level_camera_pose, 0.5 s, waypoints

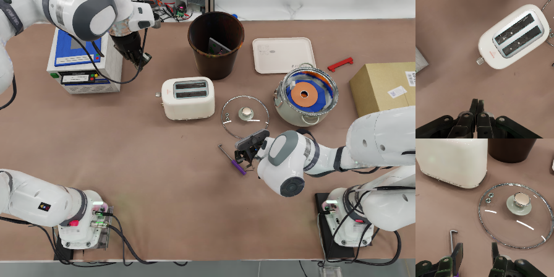R 140 932 321, -24 76 60, 88 -10 47, 40. L -232 683 508, 0 100 -1, 88 0 -48, 0. Camera 1061, -1 94 35, 100 1 0
R535733330476576560588490547040 L442671377500600499588500452000

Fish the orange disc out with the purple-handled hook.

R540748306456576549575500567040 L442671377500600499587500452000
